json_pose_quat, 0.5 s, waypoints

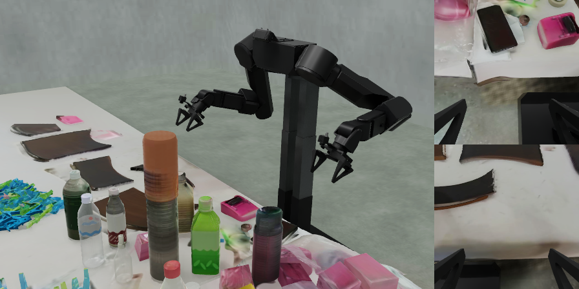R 381 -350 139, 71 0 -70, -1 -100 0, 99. L 261 420 158, 64 0 -77, 0 -100 0, 99. Base. Camera 1339 1475 800, -50 -80 -34, -85 53 0
{"right": {"position": [0.381, -0.350, 0.139], "rotation": [0.001, 0.923, -0.003, 0.386], "gripper": 0.099}, "left": {"position": [0.261, 0.420, 0.158], "rotation": [0.001, -0.941, 0.000, -0.340], "gripper": 0.099}, "base": [0.000, 0.000, 0.000]}

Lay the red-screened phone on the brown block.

{"left": {"rotation": [0.000, -0.941, -0.001, -0.340]}, "base": [0.023, 0.008, 0.000]}
